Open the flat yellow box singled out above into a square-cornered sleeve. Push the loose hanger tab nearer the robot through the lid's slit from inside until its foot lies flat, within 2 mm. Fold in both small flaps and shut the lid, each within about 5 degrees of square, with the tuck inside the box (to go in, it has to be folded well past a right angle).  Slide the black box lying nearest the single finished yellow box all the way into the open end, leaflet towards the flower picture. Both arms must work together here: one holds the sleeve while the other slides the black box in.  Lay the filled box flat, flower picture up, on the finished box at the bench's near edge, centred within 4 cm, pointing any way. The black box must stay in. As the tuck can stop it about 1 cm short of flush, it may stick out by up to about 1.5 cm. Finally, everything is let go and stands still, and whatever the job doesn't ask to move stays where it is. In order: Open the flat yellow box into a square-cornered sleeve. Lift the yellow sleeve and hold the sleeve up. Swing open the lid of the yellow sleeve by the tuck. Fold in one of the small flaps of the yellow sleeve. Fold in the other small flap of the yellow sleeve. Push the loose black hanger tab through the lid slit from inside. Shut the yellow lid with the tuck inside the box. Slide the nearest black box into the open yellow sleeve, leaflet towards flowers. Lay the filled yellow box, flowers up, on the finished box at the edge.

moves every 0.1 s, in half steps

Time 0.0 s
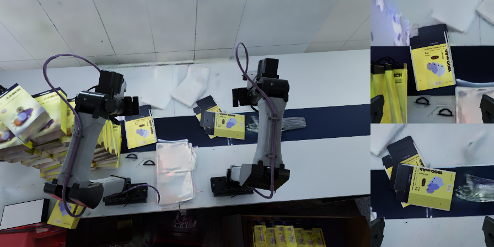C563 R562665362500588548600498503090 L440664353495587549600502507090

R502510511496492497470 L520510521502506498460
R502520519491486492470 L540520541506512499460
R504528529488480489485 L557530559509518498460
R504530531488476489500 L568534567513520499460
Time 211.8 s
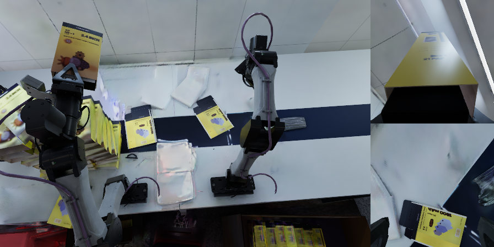C563 R573670393521588543564520426081 L420604347488493599546411500044

L455486472501486488490
L458490475500488490490
L454492476500486492490
L437490470500480492490
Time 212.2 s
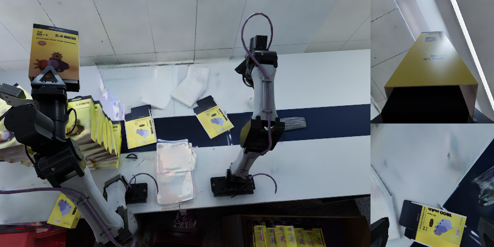C563 R573670393521588543564520426081 L410599340474491596542409503044

L453494480500486492490
L455498482500488492490
L449502479500488492490
L433500470499482494490
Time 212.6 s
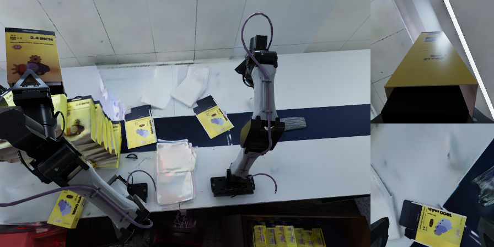C563 R573670393521588543564520426081 L401597334460490591540409507044

L447500479499488494490
L455500478501492494490
L455496470501490496490
L445492452503480496490
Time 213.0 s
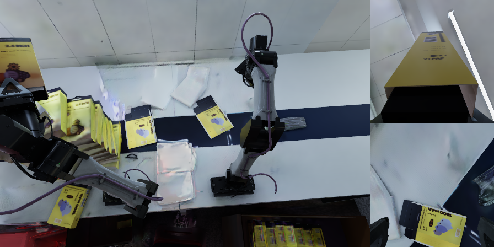C563 R573670393521588543564520426081 L392596327449491585536408512044

L456490464502486498490
L461496463501488496490
L460500455501486496490
L450502438499480494490
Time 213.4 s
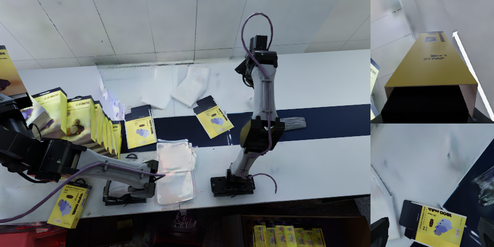C563 R573670393521588543564520426081 L385595318437491577533407516044

L462504457501486494490
L466510458500490492490
L466516450500488490490
L458518428500478490490
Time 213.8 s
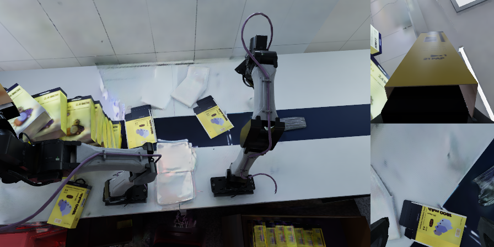C563 R573670393521588543564520426081 L381595310430492571530407520044

L464518447500484490490
L468524448502488488490
L472530441503486486490
L469536422503480484490
